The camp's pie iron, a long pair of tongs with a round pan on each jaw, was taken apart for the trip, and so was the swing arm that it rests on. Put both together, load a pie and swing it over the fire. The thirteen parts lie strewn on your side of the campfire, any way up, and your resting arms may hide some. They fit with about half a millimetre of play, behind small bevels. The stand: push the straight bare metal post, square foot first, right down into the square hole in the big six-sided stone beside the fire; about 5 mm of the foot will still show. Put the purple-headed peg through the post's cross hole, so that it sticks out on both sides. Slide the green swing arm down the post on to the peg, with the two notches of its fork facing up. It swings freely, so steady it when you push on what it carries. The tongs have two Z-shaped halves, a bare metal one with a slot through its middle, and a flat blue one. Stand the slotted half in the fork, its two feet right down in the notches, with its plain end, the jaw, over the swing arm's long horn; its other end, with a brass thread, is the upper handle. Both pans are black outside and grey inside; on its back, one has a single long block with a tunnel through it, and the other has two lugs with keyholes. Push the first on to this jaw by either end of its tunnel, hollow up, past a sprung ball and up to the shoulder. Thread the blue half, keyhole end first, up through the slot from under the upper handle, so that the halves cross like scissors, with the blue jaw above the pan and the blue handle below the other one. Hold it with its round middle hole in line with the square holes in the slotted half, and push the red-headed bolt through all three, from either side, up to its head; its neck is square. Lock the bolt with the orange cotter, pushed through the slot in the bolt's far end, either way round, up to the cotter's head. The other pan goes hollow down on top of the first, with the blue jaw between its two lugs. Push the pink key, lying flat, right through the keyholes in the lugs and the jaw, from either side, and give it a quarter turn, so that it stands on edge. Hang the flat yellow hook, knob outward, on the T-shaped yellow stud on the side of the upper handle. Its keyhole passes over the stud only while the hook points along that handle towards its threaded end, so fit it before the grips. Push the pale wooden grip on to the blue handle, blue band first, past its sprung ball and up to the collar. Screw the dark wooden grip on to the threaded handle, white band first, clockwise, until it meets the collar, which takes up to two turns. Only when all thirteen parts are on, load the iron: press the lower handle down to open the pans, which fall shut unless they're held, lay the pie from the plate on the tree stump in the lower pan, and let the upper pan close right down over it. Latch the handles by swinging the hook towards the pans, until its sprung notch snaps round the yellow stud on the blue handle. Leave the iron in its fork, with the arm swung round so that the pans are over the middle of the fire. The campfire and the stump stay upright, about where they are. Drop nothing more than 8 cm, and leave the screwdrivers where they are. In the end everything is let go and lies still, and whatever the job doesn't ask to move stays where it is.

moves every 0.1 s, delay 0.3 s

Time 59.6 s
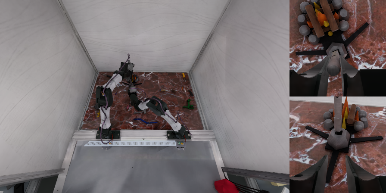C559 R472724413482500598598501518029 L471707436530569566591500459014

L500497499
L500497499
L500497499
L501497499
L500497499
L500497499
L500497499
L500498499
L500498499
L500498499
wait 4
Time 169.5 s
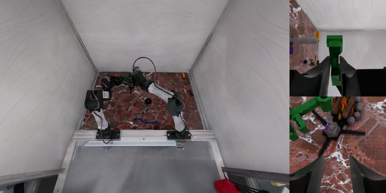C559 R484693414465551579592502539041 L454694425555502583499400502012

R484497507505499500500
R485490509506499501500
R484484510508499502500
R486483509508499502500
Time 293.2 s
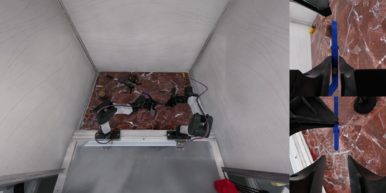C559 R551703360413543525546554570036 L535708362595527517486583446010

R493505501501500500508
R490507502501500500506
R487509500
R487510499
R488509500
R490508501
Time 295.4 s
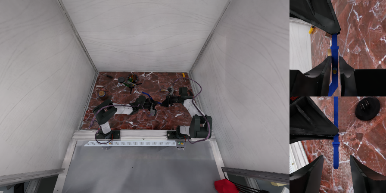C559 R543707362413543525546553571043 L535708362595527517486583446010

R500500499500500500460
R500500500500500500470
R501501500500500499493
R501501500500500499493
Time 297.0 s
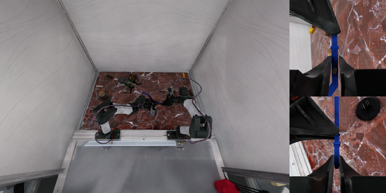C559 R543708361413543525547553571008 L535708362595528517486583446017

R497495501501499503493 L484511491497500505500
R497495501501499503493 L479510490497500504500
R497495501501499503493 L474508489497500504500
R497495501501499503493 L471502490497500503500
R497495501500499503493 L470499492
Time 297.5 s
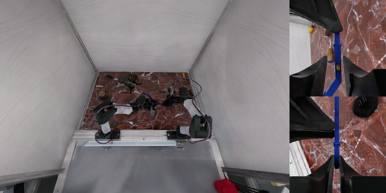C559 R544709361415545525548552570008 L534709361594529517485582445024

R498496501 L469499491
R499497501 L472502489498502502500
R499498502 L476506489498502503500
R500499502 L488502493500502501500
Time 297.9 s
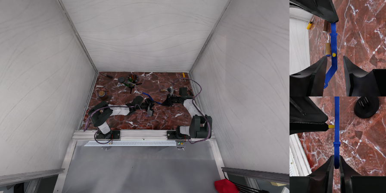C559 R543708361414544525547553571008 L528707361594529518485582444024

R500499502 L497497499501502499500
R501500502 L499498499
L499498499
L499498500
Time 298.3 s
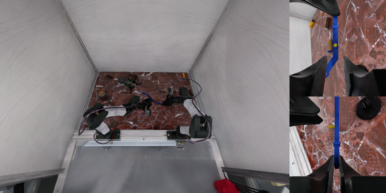C559 R543707361413543524546553571008 L524705360594528518486582445024

L499498500
L499498500
L499498500
L499498500
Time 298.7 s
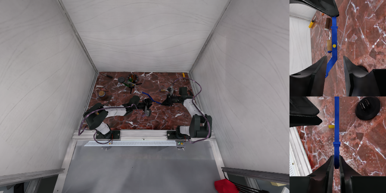C559 R543707362413543524546553571008 L524705360594528518486582445024

hold
hold
hold
hold
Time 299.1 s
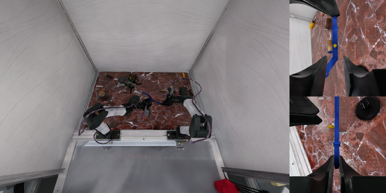C559 R543707362413543524546553571008 L524705360594528517486582445024

hold
L491503499497496501500
L483505498494492501500
L475508497491489502500
L469513497488486503500
L463514499484481502500
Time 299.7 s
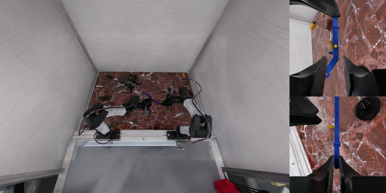C559 R543707362413543524546553571008 L523704360595527517486583445024

L458514501481478502500
L453513501480475501500
L452511502479474500500
L451514502478473500500
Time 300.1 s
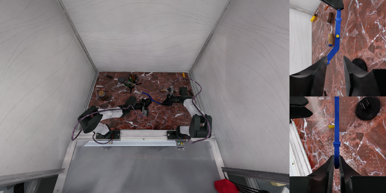C559 R543707362413543524546553571008 L517702359593526525493580440024

L451518502477472500500
L450521501477472501500
L449522501477472501500
L451513503478472500500
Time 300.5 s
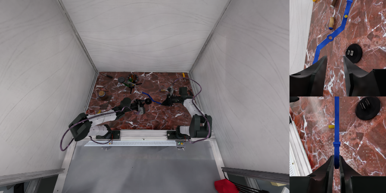C559 R543707361413543524546553571008 L505698359588525540510571431024

L452505505479472498500
L452506503478473498500
L452504503479473498500
L452503502479473498500
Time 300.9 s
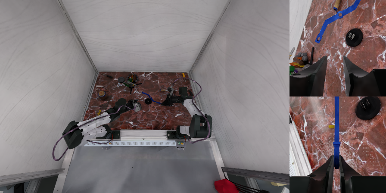C559 R543707361413543524546553571008 L493696359579528554530560426024

L452505500479473498500
L452507498479473498500
L451507497479473498500
L451506497479473498500
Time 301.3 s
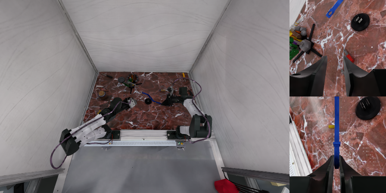C559 R543707361413543524546553571008 L481693361567534566549547426024

L451505496479473498500
L455508495478475498500
L458511493476477498500
L458511492477477498500
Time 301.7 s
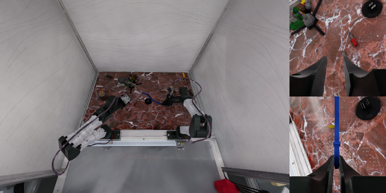C559 R543707361413543524546553571008 L468691361552542574567533434024

L459509492477477498500
L460508491478478497500
L461506490478478496500
L461506490478478496500
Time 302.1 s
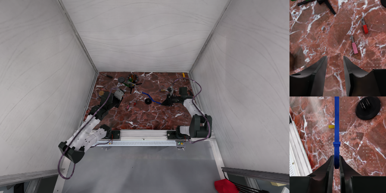C559 R543707361413543524546553571008 L454690362535553577583522448024

L463505489478478495500
L464505489478479495500
L466505488479480495500
L477506489483486496500
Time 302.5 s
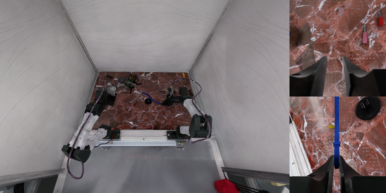C559 R543707361413543524546553571008 L441688362519563575593512466024

L481506489485488497500
L485506489486490497500
L483504491487490497500
L485504492488491497500
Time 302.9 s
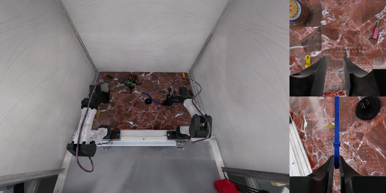C559 R543707361413543524546553571008 L430687362507573568599504485024

L489504493490492498500
L492504494491494498500
L493503496492495498500
L491503497493494498500
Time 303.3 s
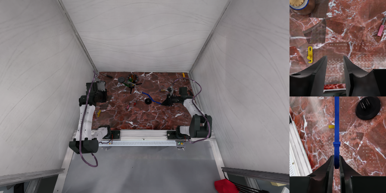C559 R543707361413543524546553571008 L425686361503577563600502493024

L491503497493494498500
L493503497494495499500
L496503496494496499500
L499504496495498499500
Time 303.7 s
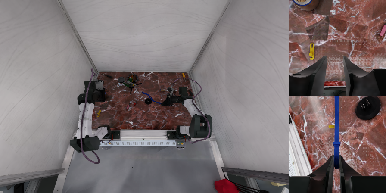C559 R543707361413543524546553571008 L422685361500579561600501498024

L500505495495498499500
L500505496495498499500
L500505496495498499500
L500505496495498499500
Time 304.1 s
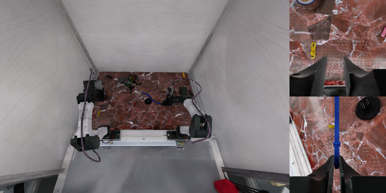C559 R543707361413543524546553571008 L421685362499579561600501500024

L499504496495498499500
L499503497497498499500
L499501498
hold
hold
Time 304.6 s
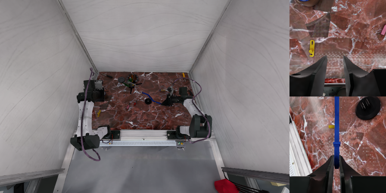C559 R543707361413543524546553571008 L421686361500581558600500500024

hold
hold
L508504506504498493512
L516508511507496486512
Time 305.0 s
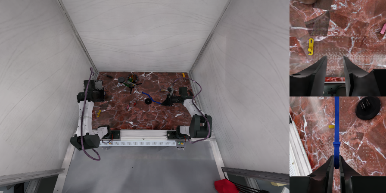C559 R543707361413543524546553571008 L421686360500582557600499501024

L524510516509494479508
L530512519510494475500
L535508522511495472500
L538505523512496471500
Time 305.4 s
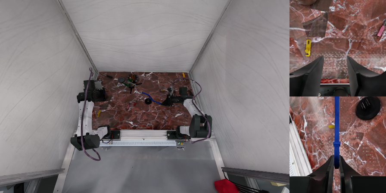C559 R543707361413543524546553571008 L423687362502581559600494505036

L538503523513496471500
L538502523513496471500
L538501523514496471500
L538499524514496471500
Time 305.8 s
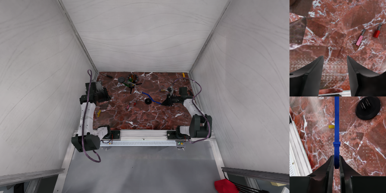C559 R543707361413543524546553571008 L430691366515575564595471512036

L538498524514496470500
L537496524515496470500
L534499525514494471500
L532501526513493472500
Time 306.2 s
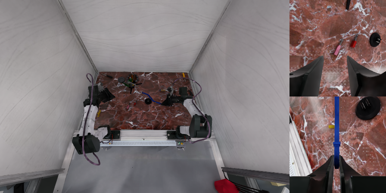C559 R543707361413543524546553571008 L439695371528563573581444517036

L531498525513493473500
L530494524514493474500
L527493522514493475500
L525492521514493476500
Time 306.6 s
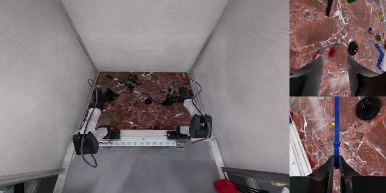C559 R543707361413543524546553571008 L446699376535551579565426519036

L522491520514493477500
L521490518514493478500
L520489516514493478500
L519487514514492479500
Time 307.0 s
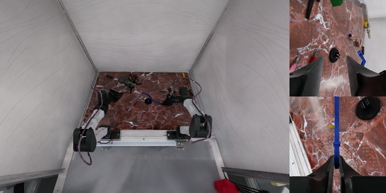C559 R543707361413543524546553571008 L454701381540537584545412517036

L517486513514492479500
L516484512515492480500
L515483512515492479500
L515482513515492479500
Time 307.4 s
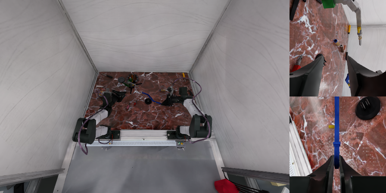C559 R543707361413543524546553571008 L462703386540523588524404514036

L514476516515494481500
L512470516516495484500
L509465517516496487500
L509462517516497489500
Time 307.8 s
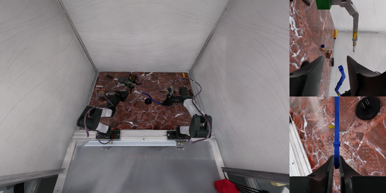C559 R543707361413543524546553571008 L467705390538514591510401511036

L508467512513498492500
L507478508509499495500
L506487505506500497500
L506492506504500499500
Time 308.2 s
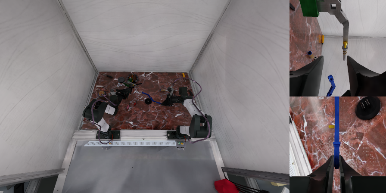C559 R543707361413543524546553571008 L469701396535503594498400503036

L506495506
L506495506
L506497506502500500500
L506497503
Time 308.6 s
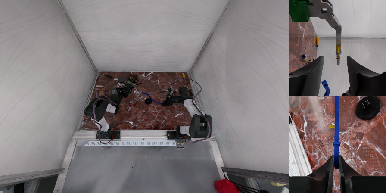C559 R543707361413543524546553571008 L470699399534499594496400501036

L505495501
L505496499
L504498499
L504498498
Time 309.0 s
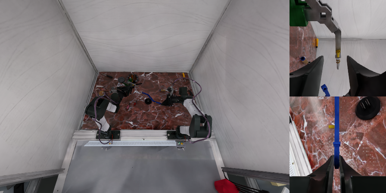C559 R543707361413543524546553571008 L470699401534499594495400500036

L504498498
L504498498
L503498499
L501498500
L500498500
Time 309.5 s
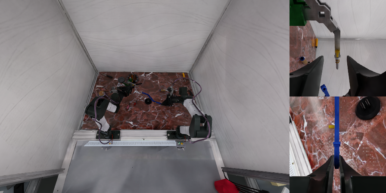C559 R543707361413543524546553571008 L471699401534498594495400500036

L499497500
L500496500
L500497500
hold
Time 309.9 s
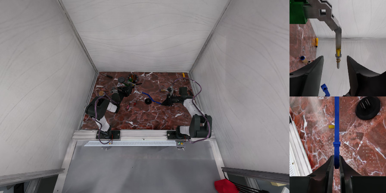C559 R543707361413543524546553571008 L472699400534498594495400500036

R495505505505500500493
R491510511510501499493
R488517515512501499493
R485521515512501499493
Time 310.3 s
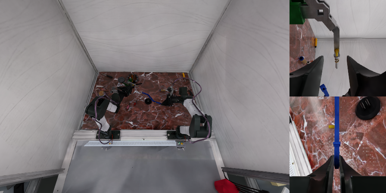C559 R543707362413543524546553571008 L472699400534497594495400499036

R486516519514502500493
R486514521515503500493
R487513521515503500493
R487512521516502500493
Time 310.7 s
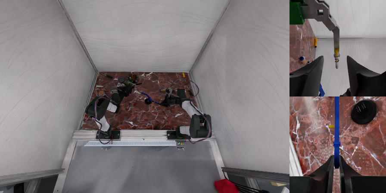C559 R539713364413541528546545576008 L472699400534497594495400499036

R487511520516502501493
R487510519516502501493
R487509518516502501493
R487507519516503501493
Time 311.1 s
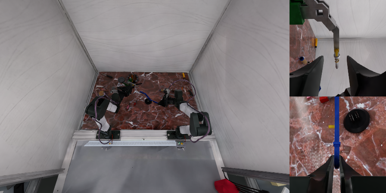C559 R536717368414538533547537580008 L472698401534497594496400499036

R488507519517503500493
R488507519517503500493
R488506518517503501493
R488505519517503501493
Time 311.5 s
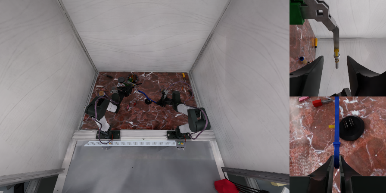C559 R533721372414534538548528583008 L472698401534497594496400499036

R488504518518502501493
R488502519520502500493
R485495524522502501493
R482488529523502501493
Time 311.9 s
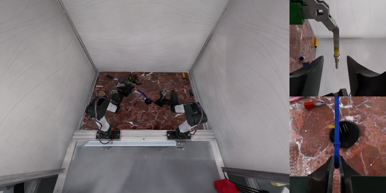C559 R529726375414531542548518586008 L472698401534497594496400499036

R486485525520502502493
R485483525519503502493
R484485524518503502493
R481487522514503502493
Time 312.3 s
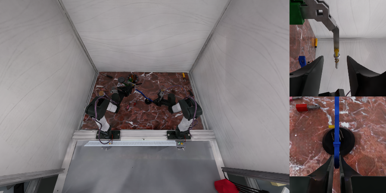C559 R525729380414525545548507587008 L472698401534497594496400499036

R481487519511503502493
R484484518509503503493
R487483516508503503493
R489487514506503503493
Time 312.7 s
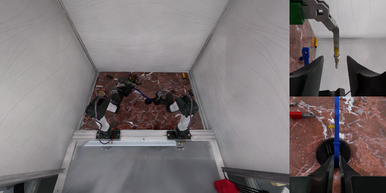C559 R521729384414521547548500588008 L472698401534497594496400499036

R489491509504503503493
R488493506503503502493
R488494504502502502493
R490493505502502502493
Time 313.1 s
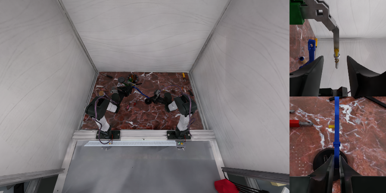C559 R518727387414519548549497587008 L472698401534497594496400499036

R494493507502503502493
R496494506502503502493
R497495505502503501493
R496495504502502501493
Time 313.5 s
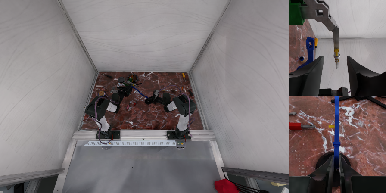C559 R515727386414519548548497587008 L472698401534497594496400499036

R496495504
R497495504
R498496504
R500497503
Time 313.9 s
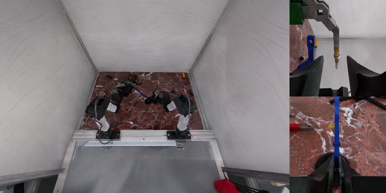C559 R515726387415519549549497587008 L472698401534497594496400499036

R499497502
R499497501
R499497500
hold
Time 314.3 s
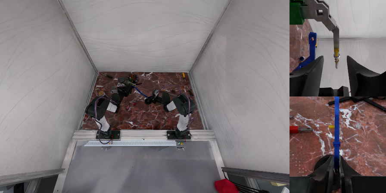C559 R514726388415518550551497586008 L472698401534497594496400499036

hold
hold
hold
L503499505
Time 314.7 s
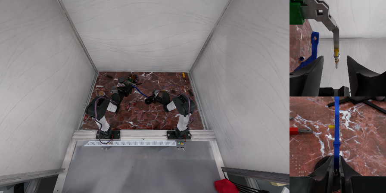C559 R514725388415517551551496586008 L472698401534497594496400499036

L507498511
L510498516499501500500
L510502517
L508511513496501501500
L506518511495500501500
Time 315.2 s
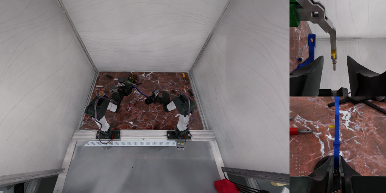C559 R514725388415517551551496586008 L473696402534495594495400497036

L506519510494500501500
L506517510495500501500
L505513510496500501500
L504513510497500501500
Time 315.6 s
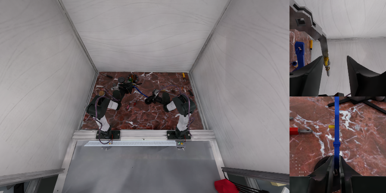C559 R514725388415517551551496586008 L475694406535494593495400496036

L504514511497500501500
L503513508497500500500
L502513505497500501500
L501513502497500501500
